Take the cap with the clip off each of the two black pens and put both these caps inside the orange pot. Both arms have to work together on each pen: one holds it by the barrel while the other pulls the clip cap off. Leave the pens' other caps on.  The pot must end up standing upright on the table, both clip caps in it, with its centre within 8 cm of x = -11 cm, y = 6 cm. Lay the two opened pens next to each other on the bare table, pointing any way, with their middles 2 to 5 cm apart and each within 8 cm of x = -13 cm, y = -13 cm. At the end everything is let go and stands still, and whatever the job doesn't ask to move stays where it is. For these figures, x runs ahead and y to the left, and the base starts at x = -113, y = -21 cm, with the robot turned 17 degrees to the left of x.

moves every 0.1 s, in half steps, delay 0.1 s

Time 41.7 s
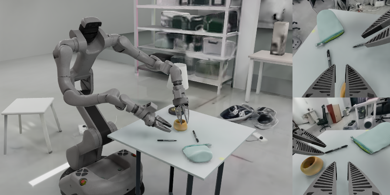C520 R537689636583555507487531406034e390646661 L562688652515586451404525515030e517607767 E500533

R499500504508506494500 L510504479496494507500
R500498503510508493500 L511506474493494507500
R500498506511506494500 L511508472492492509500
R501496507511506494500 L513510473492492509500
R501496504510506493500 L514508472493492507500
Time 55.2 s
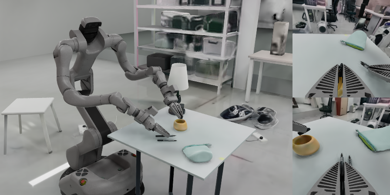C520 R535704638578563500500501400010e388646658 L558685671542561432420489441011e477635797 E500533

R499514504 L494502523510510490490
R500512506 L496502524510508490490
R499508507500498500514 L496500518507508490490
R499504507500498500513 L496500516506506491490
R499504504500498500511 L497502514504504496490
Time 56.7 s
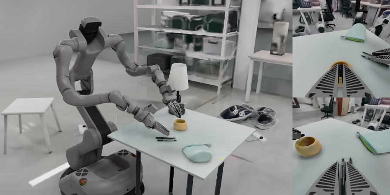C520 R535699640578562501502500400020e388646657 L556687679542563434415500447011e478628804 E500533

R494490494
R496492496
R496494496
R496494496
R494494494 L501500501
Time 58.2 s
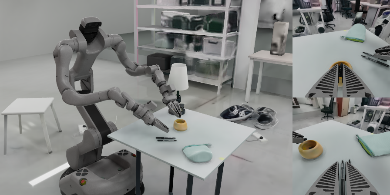C520 R534694640578562501502500400020e387646656 L556687679542563434415500447011e478628805 E500533

R496496496
R496498496
R496500496
R496502496
R496502496
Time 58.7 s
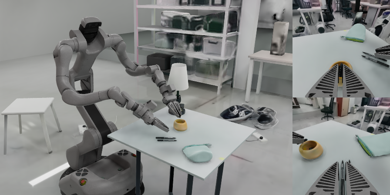C520 R534693639578562501502500400020e387646656 L556687679542563434415500447011e478628805 E500533

R496502496
R496502496
R496502499
R497502500
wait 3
L503510494
L507518487
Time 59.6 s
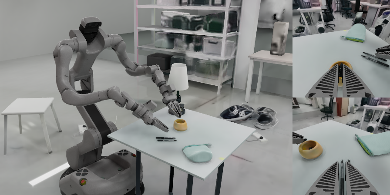C520 R533694639578563501501500400020e387646656 L556688679542563434415500447010e478628804 E500533

L510522482
L510514484
L507512487
L506514489
L506514491
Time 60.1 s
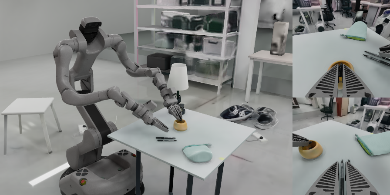C520 R533694639578563501501500400020e387646656 L558693676542563434415500447010e479630802 E500533

L504510493
L501506493
L500504494
L500500497499500501514
L500498497499500501511
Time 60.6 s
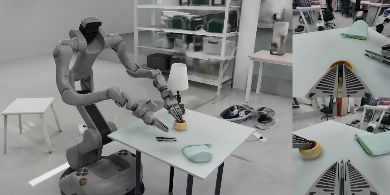C520 R533694639578563501501500400020e387646656 L559695676542563434415500447010e480630801 E500533

L500498497499500499509
L497498497
L496502499
hold
R489474500 L492460509
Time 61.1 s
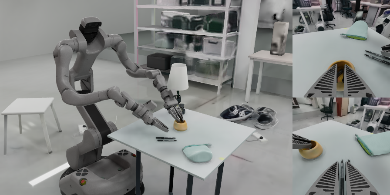C520 R533694639578563501501500400020e386646655 L559695675542562434415500447019e479630802 E500533

R475448500 L486420520
R467436499 L478406526
R466438500 L473410527
R479464502 L482450516
R493488501 L489486503
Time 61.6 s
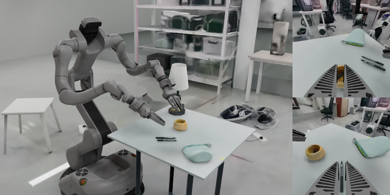C520 R527681639578563501501500400020e385646654 L556675681543562434416501446019e478628805 E500533

L494502500
L496502499
hold
hold
hold
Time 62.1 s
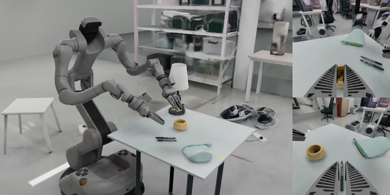C520 R527681639578563501501500400020e384646654 L556675681542562434416500447019e478628806 E500533

hold
hold
hold
hold
hold
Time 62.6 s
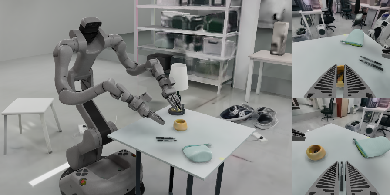C520 R527681639578563501501500400020e384646654 L555675681542562434415500447019e478628806 E500533

hold
hold
hold
hold
hold
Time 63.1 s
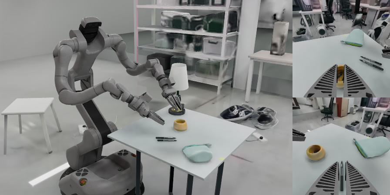C520 R527681639578563501501500400020e384646654 L555675681542562434415500447019e478628806 E500533

done
